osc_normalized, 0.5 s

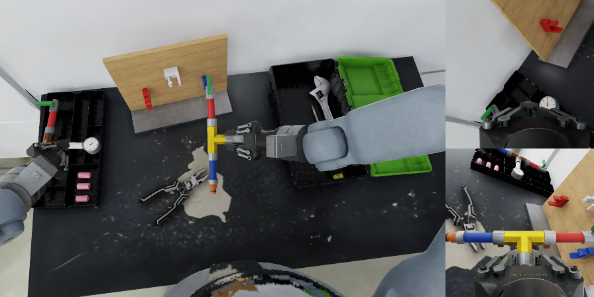R 426 -27 130, 38 65 -66, 90 -9 43, 24. L 455 356 168, 72 -10 -68, -60 -58 -55, 0. Camera 111 15 940, 34 -4 -94, -12 -99 0

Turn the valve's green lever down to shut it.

[0.127, 0.014, 0.070, -0.146, -0.338, 0.413, 1.00, 0.000, 0.000, 0.000, 0.000, 0.000, 0.000, 1.00]
